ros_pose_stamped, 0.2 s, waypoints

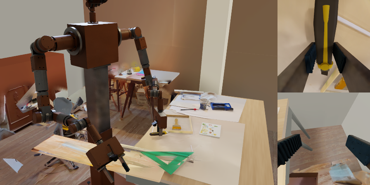R 601 -396 147, 75 0 -67, -2 -100 -1, 88. L 401 199 32, 0 0 -100, -81 59 0, 30. Base. Camera 1259 -1034 873, -61 72 -34, 76 65 0
right_pose: {position: {x: 0.6012, y: -0.3958, z: 0.1474}, orientation: {x: -0.913, y: 0.011, z: -0.408, w: 0.003}}
right_gripper: {position: 0.0880}
left_pose: {position: {x: 0.4007, y: 0.1993, z: 0.0318}, orientation: {x: -0.451, y: 0.892, z: 0.001, w: 0.003}}
left_gripper: {position: 0.0298}
base: {forward: 0.0000, left: 0.0000, turn_left: 0.000}

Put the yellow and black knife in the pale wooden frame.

right_pose: {position: {x: 0.6012, y: -0.3958, z: 0.1475}, orientation: {x: -0.913, y: 0.011, z: -0.409, w: 0.003}}
left_pose: {position: {x: 0.4004, y: 0.1979, z: 0.0427}, orientation: {x: -0.450, y: 0.893, z: 0.000, w: 0.003}}
left_gripper: {position: 0.0000}
base: {forward: 0.0000, left: 0.0000, turn_left: 0.001}
